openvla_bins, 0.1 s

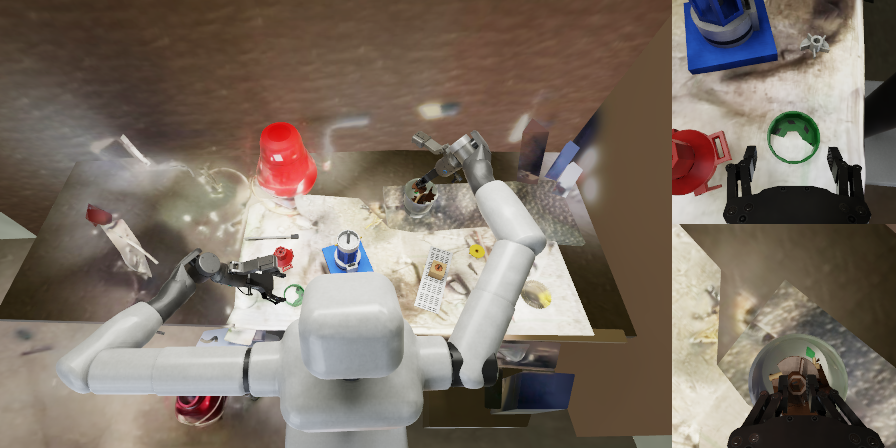R 293 -145 1238, -26 22 94, 74 -58 34, 18. L -167 198 1115, 71 31 63, 9 85 -52, 72. Camera 1135, -1 -52 -86

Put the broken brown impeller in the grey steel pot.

128 129 129 128 128 128 0 128 128 128 128 128 128 255
